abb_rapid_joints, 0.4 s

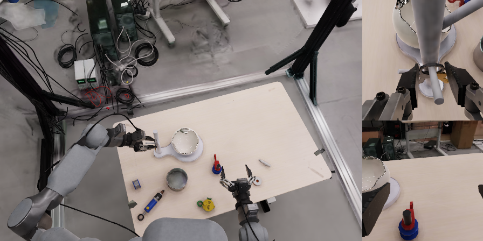R joints -101 76 35 127 12 -11 -4, 422 -213 186, 95 13 -27, 14 -99 2, 100. L joints 26 -39 15 -85 -26 19 57, 522 141 133, 21 -70 -68, -96 -28 -1, 31. Camera 35 15 1315, 46 1 -89, 6 -100 2
T_ROB_R: MoveAbsJ [-101.3,76.2,34.5,127.1,11.8,-10.8,-3.8], vmax, fine, tool0;
T_ROB_R: g_MoveTo 100.4;
T_ROB_L: MoveAbsJ [25.8,-39.0,14.7,-84.8,-25.7,19.4,57.2], vmax, fine, tool0;
T_ROB_L: g_MoveTo 30.9;

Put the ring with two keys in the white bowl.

T_ROB_L: MoveAbsJ [25.8,-36.7,13.7,-86.1,-26.9,19.6,58.5], vmax, fine, tool0;
T_ROB_L: g_MoveTo 0.0;
